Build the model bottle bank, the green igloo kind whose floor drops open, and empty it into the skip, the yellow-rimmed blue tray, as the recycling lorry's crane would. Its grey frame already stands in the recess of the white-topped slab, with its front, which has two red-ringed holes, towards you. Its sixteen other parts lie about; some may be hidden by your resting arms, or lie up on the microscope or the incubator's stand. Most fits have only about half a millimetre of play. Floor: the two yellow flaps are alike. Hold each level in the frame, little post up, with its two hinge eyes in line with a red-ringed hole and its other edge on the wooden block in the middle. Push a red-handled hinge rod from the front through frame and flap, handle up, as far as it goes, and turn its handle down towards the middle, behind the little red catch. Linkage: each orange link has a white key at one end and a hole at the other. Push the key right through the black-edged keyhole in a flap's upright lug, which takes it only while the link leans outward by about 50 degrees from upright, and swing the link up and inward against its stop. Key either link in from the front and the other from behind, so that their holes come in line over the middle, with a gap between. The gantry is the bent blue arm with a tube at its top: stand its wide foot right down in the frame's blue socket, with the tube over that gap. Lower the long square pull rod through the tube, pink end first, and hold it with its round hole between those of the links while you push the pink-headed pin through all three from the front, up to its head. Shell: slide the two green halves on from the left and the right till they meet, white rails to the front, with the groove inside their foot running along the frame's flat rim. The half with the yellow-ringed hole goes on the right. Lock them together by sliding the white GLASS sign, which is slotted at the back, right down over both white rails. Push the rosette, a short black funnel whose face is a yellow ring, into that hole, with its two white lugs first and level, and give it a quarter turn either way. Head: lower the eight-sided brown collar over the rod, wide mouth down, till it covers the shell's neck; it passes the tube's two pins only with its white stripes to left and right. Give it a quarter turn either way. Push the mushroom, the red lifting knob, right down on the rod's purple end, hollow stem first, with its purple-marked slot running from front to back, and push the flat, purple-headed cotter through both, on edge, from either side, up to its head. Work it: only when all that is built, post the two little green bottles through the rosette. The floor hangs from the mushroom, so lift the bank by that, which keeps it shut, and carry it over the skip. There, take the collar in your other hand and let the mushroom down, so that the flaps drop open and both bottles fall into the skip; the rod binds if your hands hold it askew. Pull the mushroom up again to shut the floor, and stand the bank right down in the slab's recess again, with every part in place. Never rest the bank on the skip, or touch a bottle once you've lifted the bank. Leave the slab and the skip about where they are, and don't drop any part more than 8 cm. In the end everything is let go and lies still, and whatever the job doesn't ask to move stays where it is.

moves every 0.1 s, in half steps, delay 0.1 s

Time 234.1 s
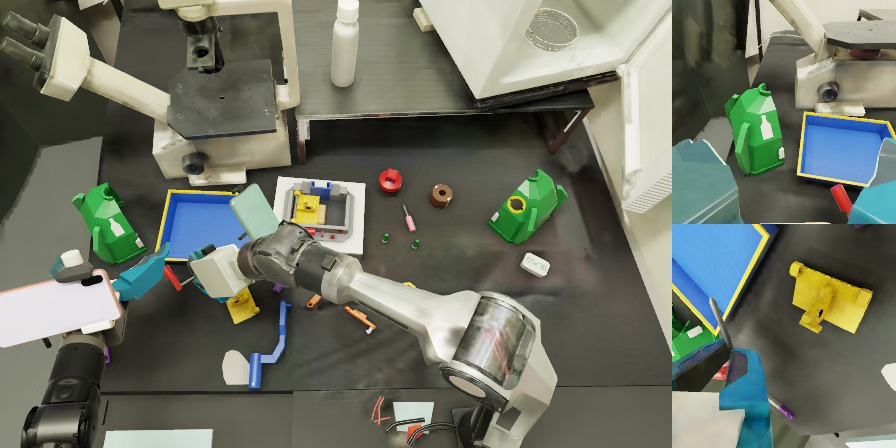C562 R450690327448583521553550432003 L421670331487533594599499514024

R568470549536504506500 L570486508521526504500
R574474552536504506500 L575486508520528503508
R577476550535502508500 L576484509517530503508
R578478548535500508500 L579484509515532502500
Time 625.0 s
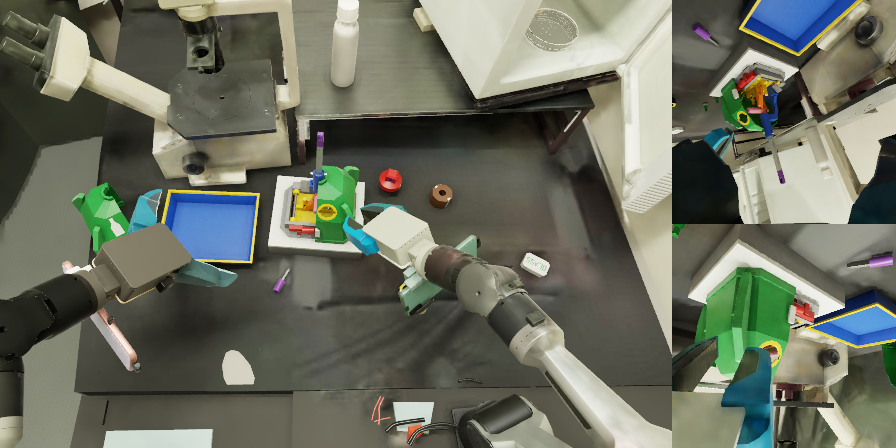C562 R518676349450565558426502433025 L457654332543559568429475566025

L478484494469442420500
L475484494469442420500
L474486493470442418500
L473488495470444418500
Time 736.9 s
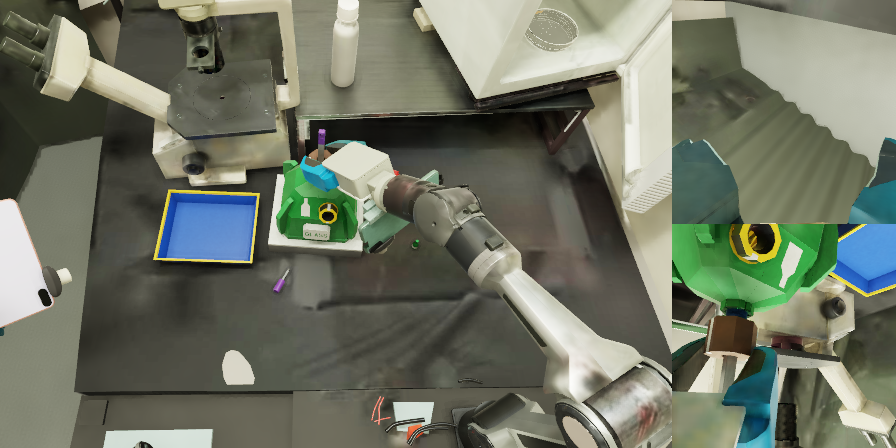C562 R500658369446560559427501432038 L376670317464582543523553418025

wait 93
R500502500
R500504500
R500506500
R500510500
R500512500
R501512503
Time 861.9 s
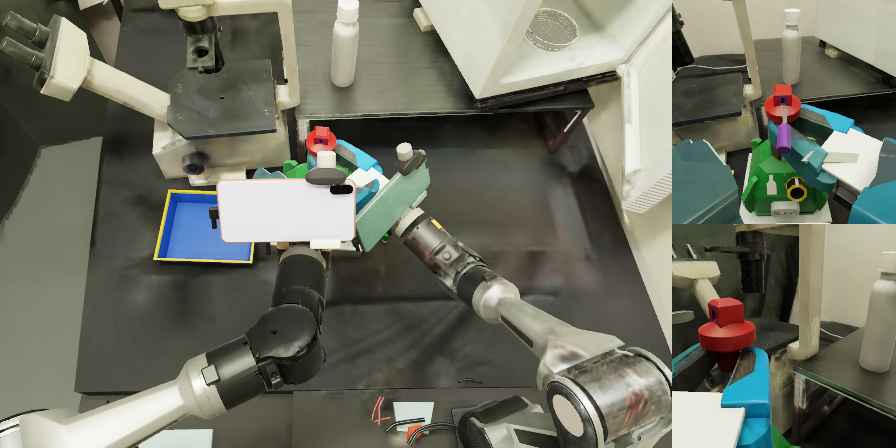C562 R500649368433498574574497567019 L502638350508534594600501491010

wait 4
L500500500498498496500
L501502503498496492500
L501504503498494487500
L499506502498494485500
L499506502498494485500
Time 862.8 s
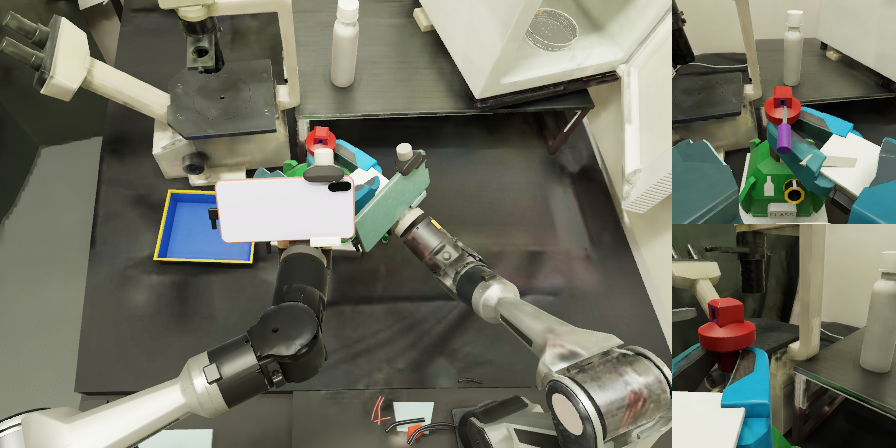C562 R500649368433497574574497567019 L502638350507534594600497493010

L499506502498492485500
L500506504497494489500
L501504506499496494500
L501502506
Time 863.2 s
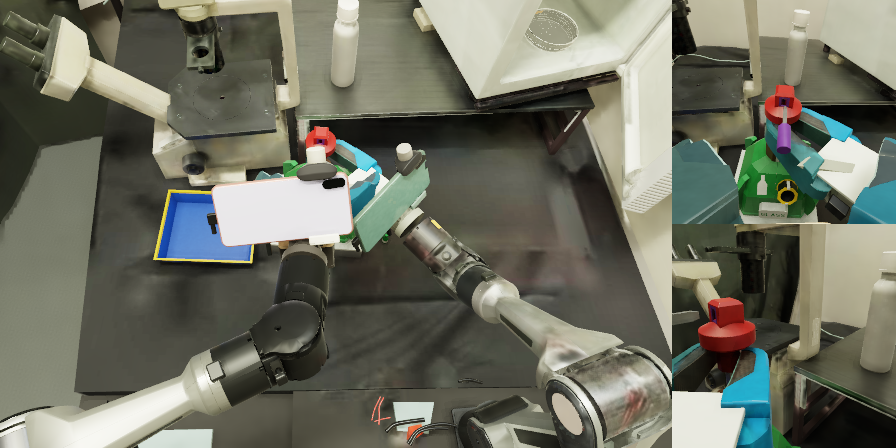C562 R500649368433497574574497567019 L502639351506534594599490497010

L500502504
L500502504
L500500507
L500500504
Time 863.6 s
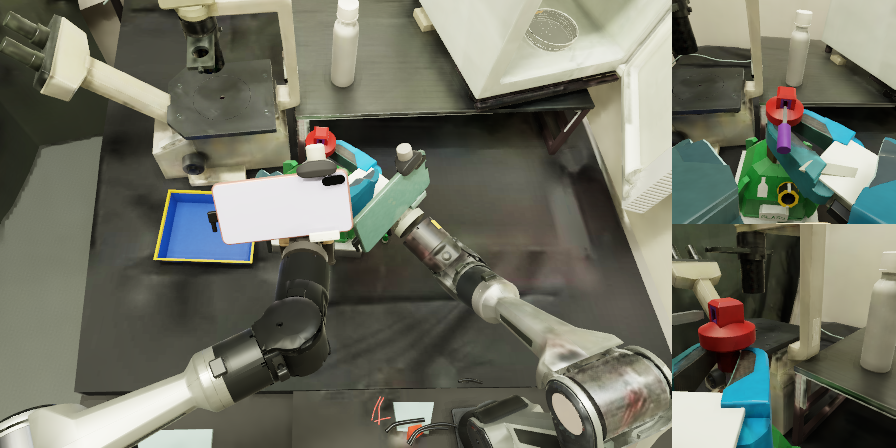C562 R500649368433497574574497567019 L501639352506534594600490498010

hold
L503502499
L504502498
L504502498
L503502499
hold
hold
L504502498
L504502498
L504502498
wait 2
L503502499
L504504500497500498500
L504504500
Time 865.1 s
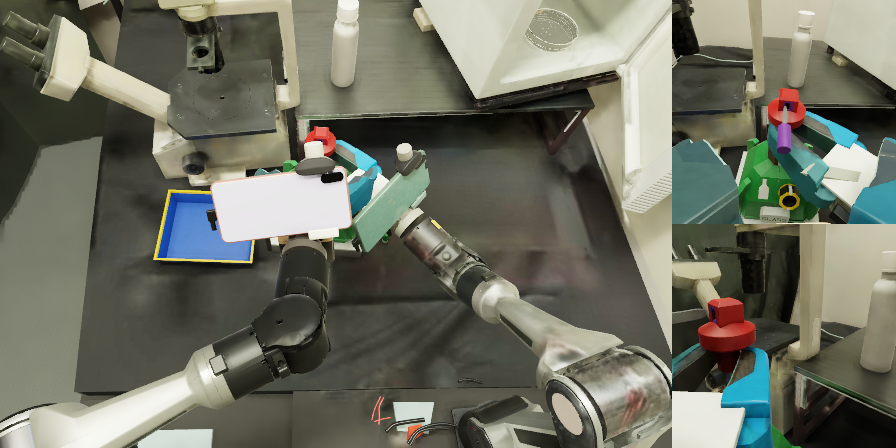C562 R500649368433497574574497567019 L501639352505535594599490498010

L506504501496498500500
L503502502
hold
L496502500
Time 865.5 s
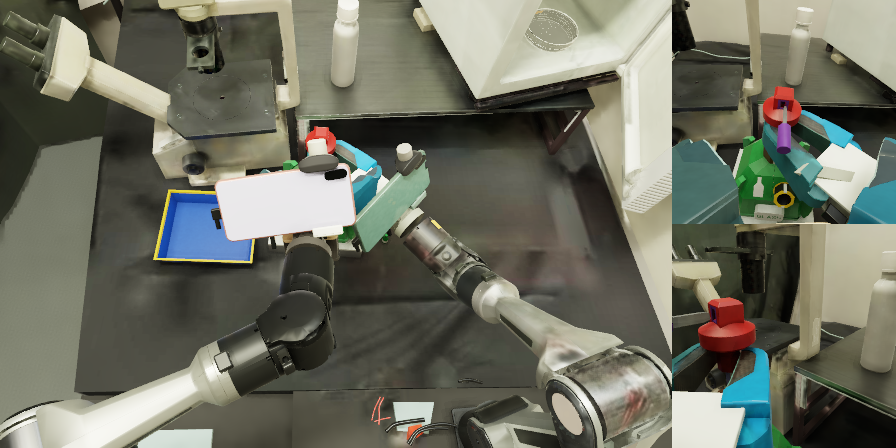C562 R500649368433497574574497567019 L502639352505536593599489499010

L496502500
L496500502
L497500505
L496502507
L498502508
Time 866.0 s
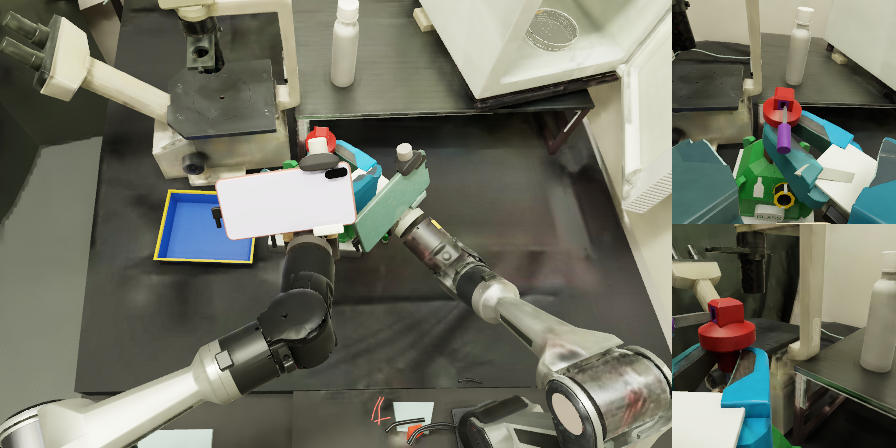C562 R500649368433497574574497567019 L502639353505536593599489499010

L500502507
L502500508
L501500506
L503498502
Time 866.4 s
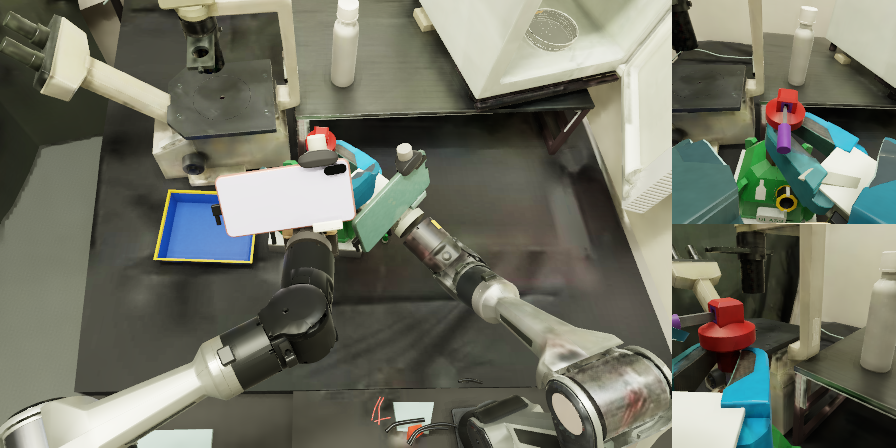C562 R500649368433497574574497567019 L501639354504537593599489500010

hold
hold
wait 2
L503500502
L502500504
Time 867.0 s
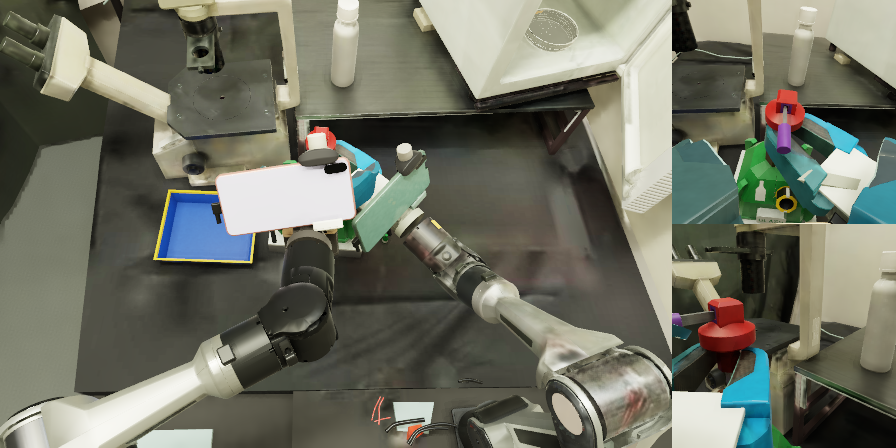C562 R500649368433497574574497567019 L502639354504537593599489500010

L501500506
L501498506
L503498507
L502498508
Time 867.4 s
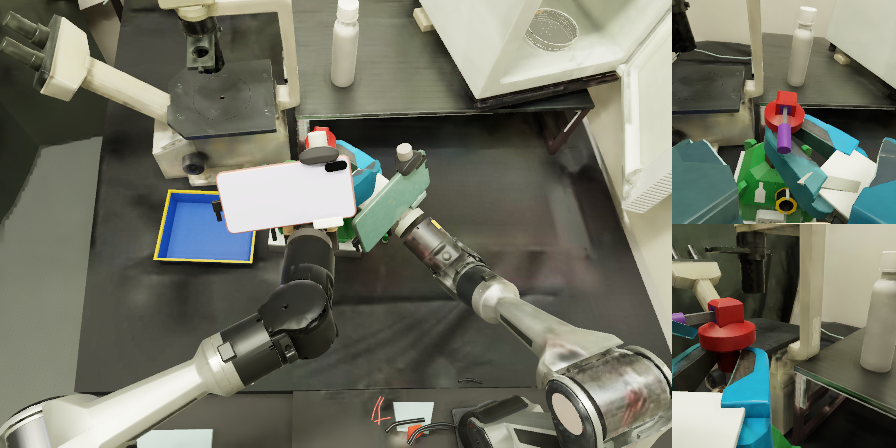C562 R500649368433497574574497567019 L502639355504537593599489500010

L501500510
L500500512
L501500514
R497500498 L499500516
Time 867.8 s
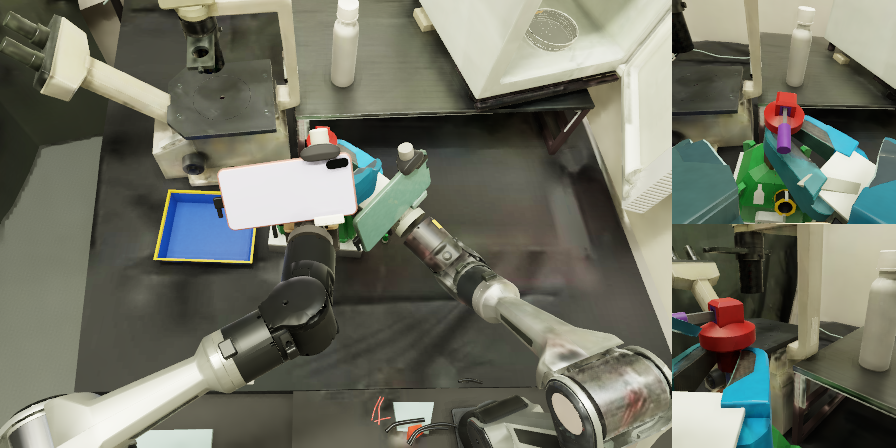C562 R500649368433497574574498567019 L502639356505537593599490499010

R495500497 L497498517
R495500497 L496498518
R496500495 L496498518
R496500495 L495500516
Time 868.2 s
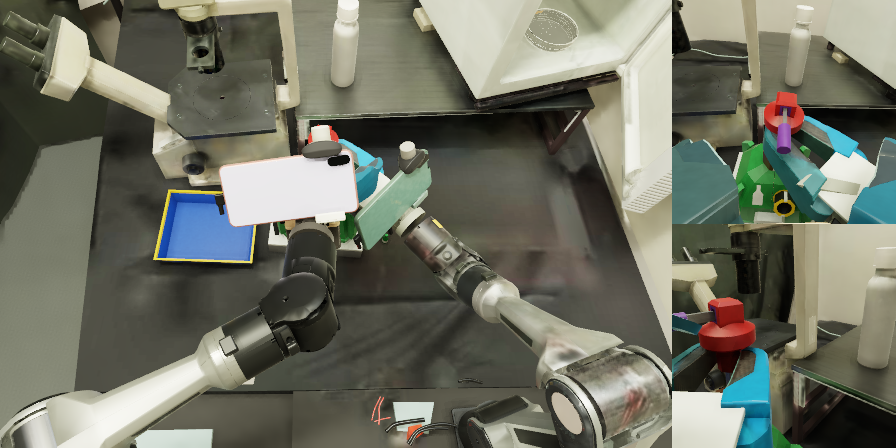C562 R501649369434497575575500566019 L503639356505538592599489499010

R494500494 L495500516
R494500494503498495500 L495500516
R496500495503498495500 L495500516
R496500495503498495500 L495500516
R496500495 L495500516
R494500494505498496500 L494500513
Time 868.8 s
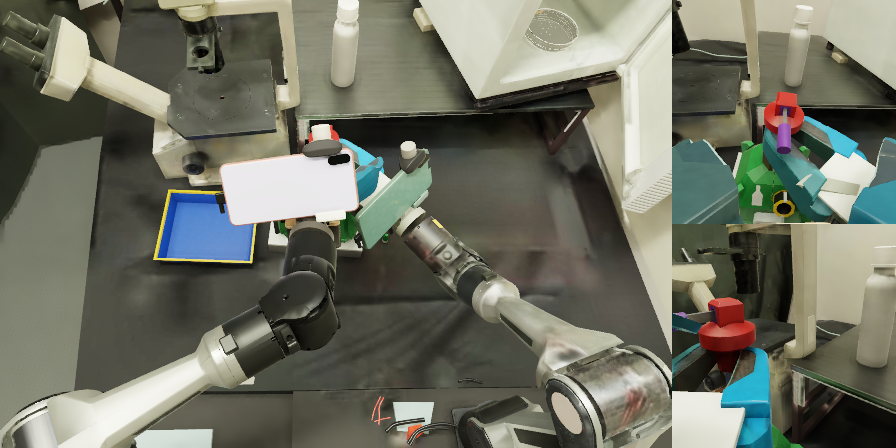C562 R501649369434497575575501566019 L503639356505538592599489498010

R494500494505498496500 L493500512
R496500495505498496500 L493500512
R494500494505496496500 L493500512
R494500494505496496500 L493500512
R493500493505496496500 L493500512
R491500492505496496500 L494500510
R491500492503496495500 L494500510
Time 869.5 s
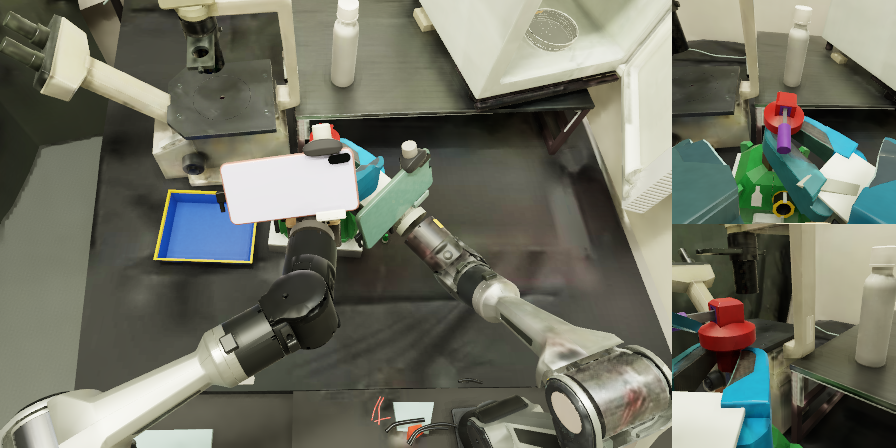C562 R501649369434497575575501566019 L503639357506538592599489498010

R491500492505496496500 L493500512
R493500493505496496500 L494500510
R493500493505496496500 L492500509
R491500492505496496500 L492500509503498502500
R487500490505496496500 L492500509504498505500
R487500487505496496500 L492500509503498507500
R487500487505496496500 L492500509502498508500
R485500486505496496500 L492500509503498511500
R483500485504496493500 L490500508503498511500
R483500482506496494500 L490502508504496509500
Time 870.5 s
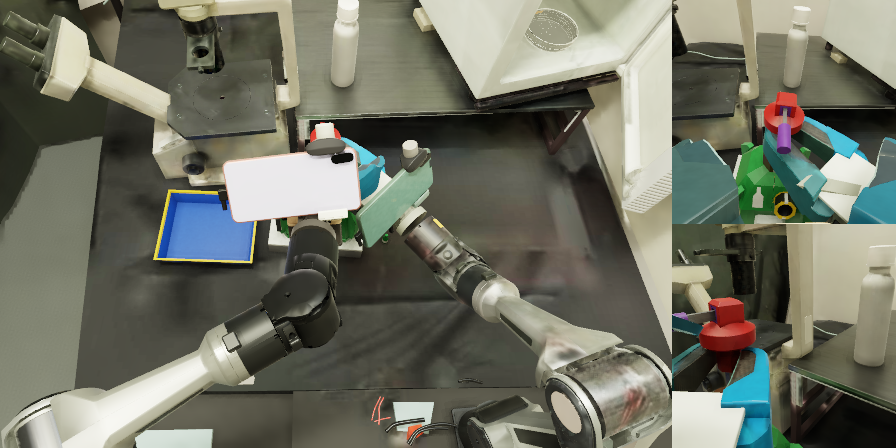C562 R502649370435497576576502565019 L503639357505537593600491498010

R481502481506494494500 L491502506502496508500
R481500481506494494500 L491500506501496506500
R481500481506494494500 L492500505
R482500480506494494500 L491500504
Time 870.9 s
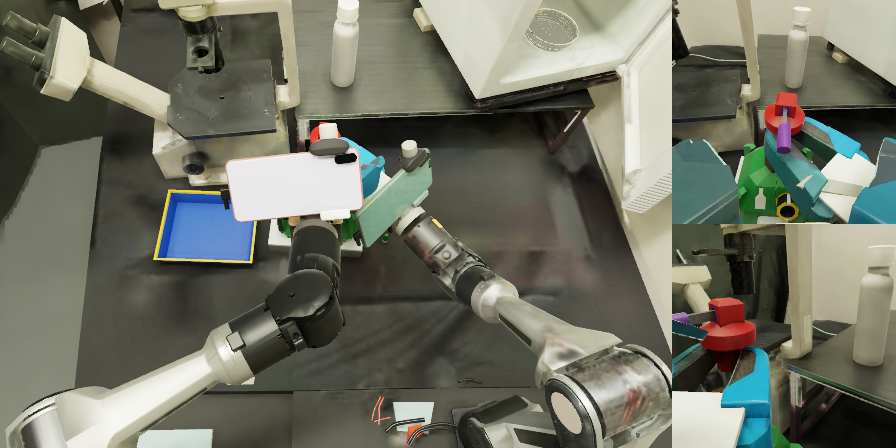C562 R501649370436497576576501564019 L503639357504537593600493498010

R482500480506494494500 L491502504
R482500480504494493500 L492500505
R482500480504494493500 L492500505
R482502480504494493500 L492500505
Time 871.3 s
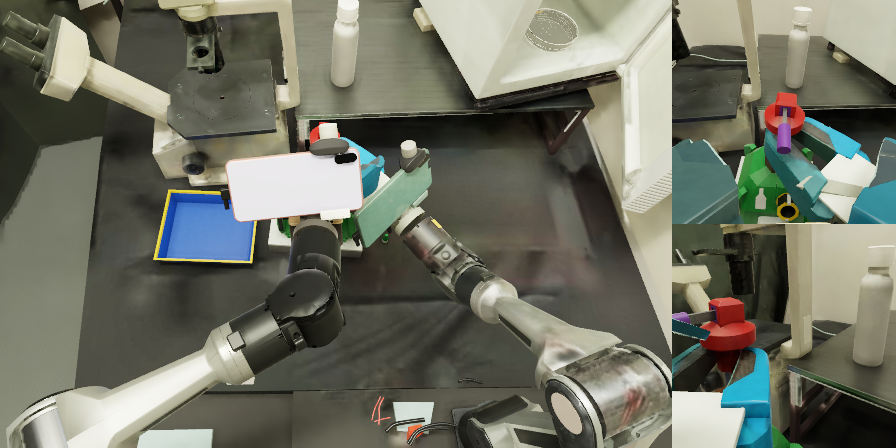C562 R501649370436497577577501564019 L503639357504537593600493498010

R482500480506492494500 L492500505
R482500480506492494500 L492500505
R484500481506494494500 L492500505
R484500481506494494500 L492500505
R482500480506492494500 L492500505
R482500480506492494500 L492500505
R484502481505494496500 L492500502
R485504482505494496500 L493500500499498502500
R484504483506492494500 L492500498497498501500
R486506484506492494500 L493500496496498500500
R488508485503494495500 L493500493
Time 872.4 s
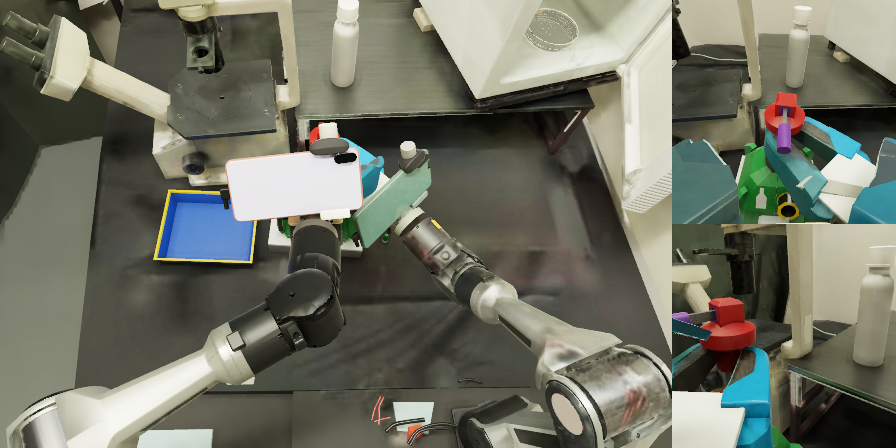C562 R501649370436497576576501564019 L503639357504538593600494499010

R490508487503494495500 L494500494497500498500
R490510489503494495500 L495500492496500495500
R492510490502496497500 L495500490496500495500
R492510490502496497500 L495500492
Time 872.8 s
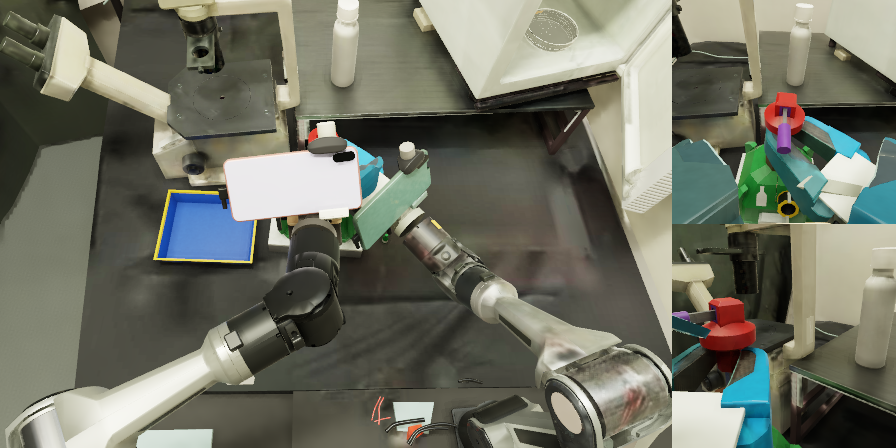C562 R501649369435497576576500565019 L503639357504539592600493499010

R494510491 L497500493
R494510491 L497500493
R493510493 L497500493
R493510493 L497500493
R494510491 L497500493
R494510491 L497500493
R493510493 L496500495
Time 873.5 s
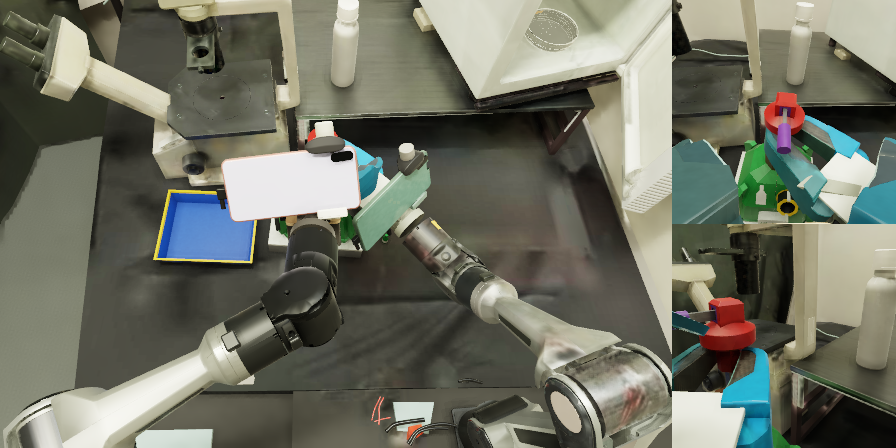C562 R501649369434497575575499566019 L502639356504539592600492499010

R493510493 L498500496
R494510494 L498502496
R494510494
R494510494
R494510494
R494510494
R494510494
R494510494
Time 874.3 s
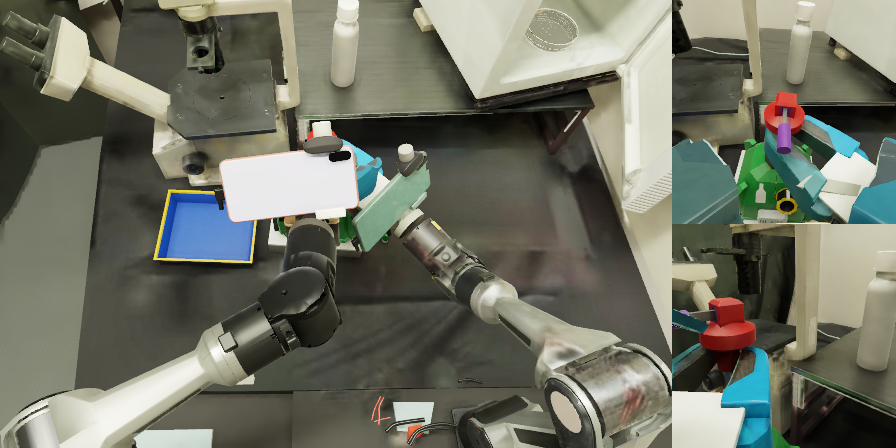C562 R500649369434496575575498566019 L502639356505540592600491499010

R496510495
R496508495
R495508497
R497508498
R498510496
R498508496
R497508498
R497510498
R497508498
R497508498
R496510495 L501500503
R496510495 L500500504
R496508495 L500500507
R494508494 L501500510
R494508494 L500498512
R494510494 L502498513
R493510493 L502500515
R493510493 L501498517
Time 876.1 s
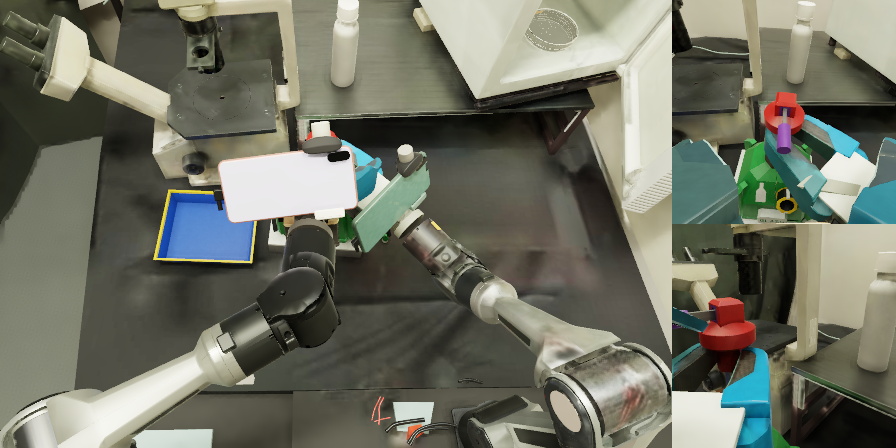C562 R500649368434496575575498566019 L502639356505540591600491499010

R493510493 L501498517
R493508493 L501498517
R493508493 L499498516
R493508493 L499498516
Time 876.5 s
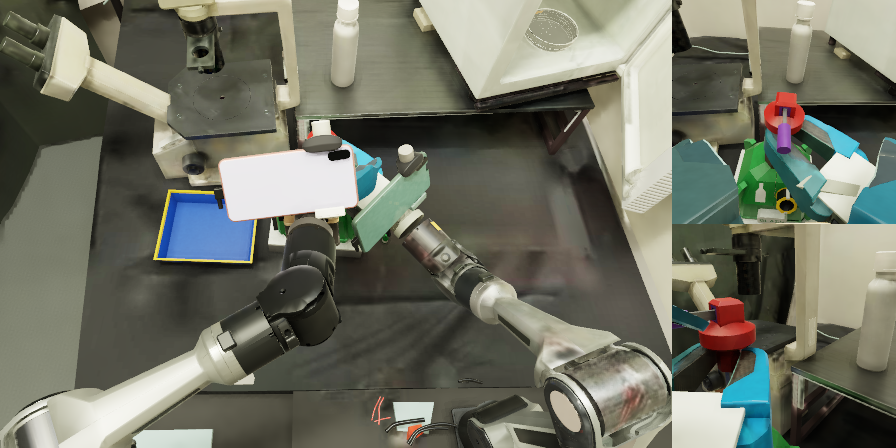C562 R500649369434496575575498566019 L502639356505540591600491499010

R493508493 L499500516
R493508493 L499498516
R493508493 L501498514
R493508493 L501500514
R493508493 L501500514
R494508494 L501500514
R495508492 L502498515
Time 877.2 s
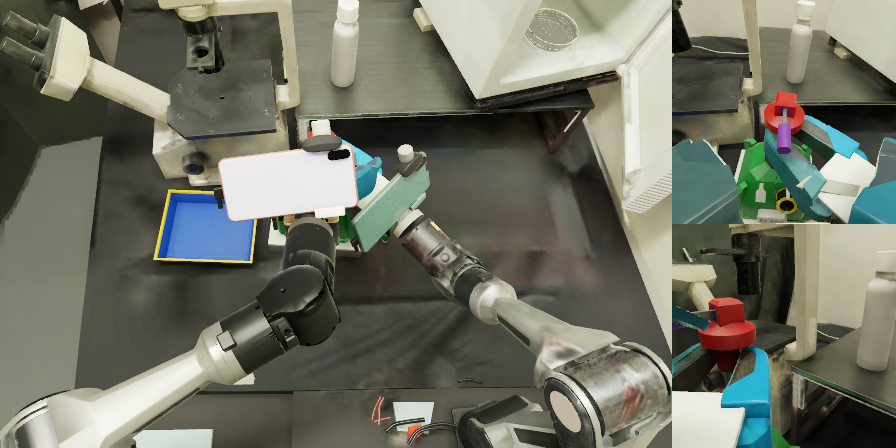C562 R500649369435496575576498565019 L502639356505541591600491499010

R495508492 L502500515
R494508491 L501500514
R494508491 L501498514501500503500
R494508491 L501498514501502506500
R494508491 L499498513500504507500
R494508491 L499500513502504508500
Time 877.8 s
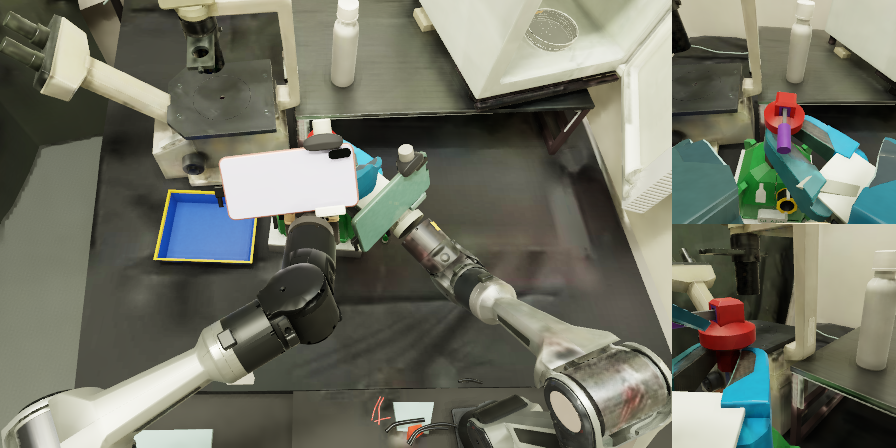C562 R500649369435496576576499565019 L502639356505541591600492498010

R494508491 L499500513502506508500
R494508491 L499500513500506507500
R494508491 L498500511502506508500
R494508491 L499500509502506508500
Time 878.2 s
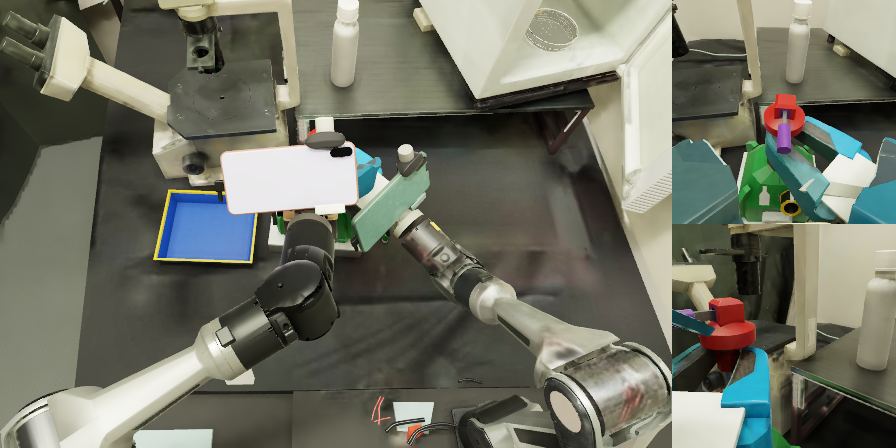C562 R500649368434496575575499566019 L502639357505541591600495497010

R498508496 L502500504502508508500
R503508502 L506500499501510510500
R503508502 L507500497500508507500
R503508502 L506500494500506504500
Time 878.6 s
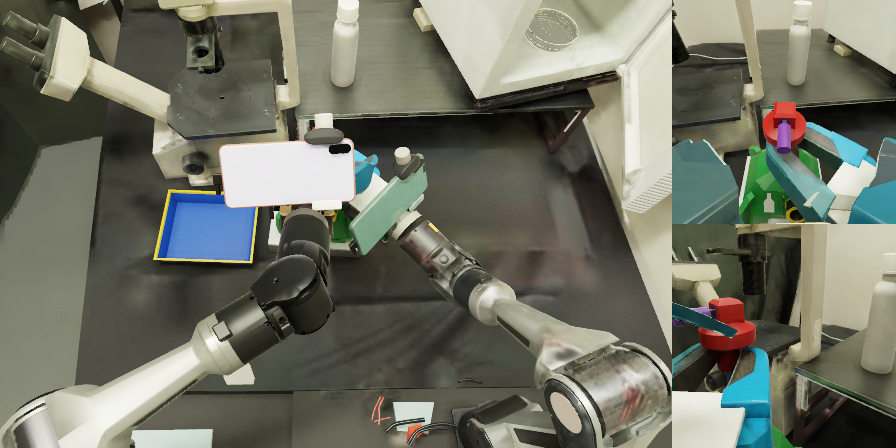C562 R499649367433496574575497567019 L501639359506540591600498495010

R503508502 L506500494
R503508502 L506500494
R503508502 L506500494
R503508502 L506500494
R503508502 L507500493
R503506502 L506500494
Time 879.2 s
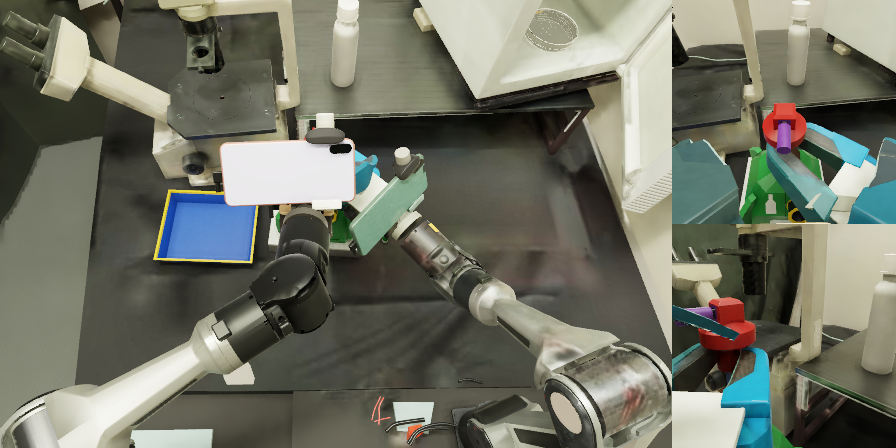C562 R499649367433496574574497567019 L501639359506540591600499494010

R503506502 L506500494
R502506504 L505500496
R502506504 L505500496
R502506504 L505500496
R502506504 L506500494
R502506504 L506500499
R502506504 L505500503
R502506504 L506500506502502501500
